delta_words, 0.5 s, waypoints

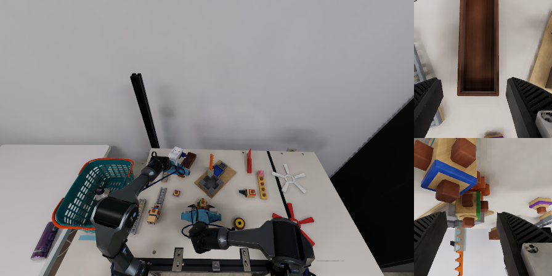R -2 785 320, 1 72 70, -100 -1 2, 58. L -126 772 514, 19 86 47, 92 0 -38, 69. Camera 853, 2 71 70, 100 -3 0

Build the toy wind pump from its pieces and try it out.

R right 0 open 1 L right 11 down 38 away 18 tipaway 1 cw 1 close 1
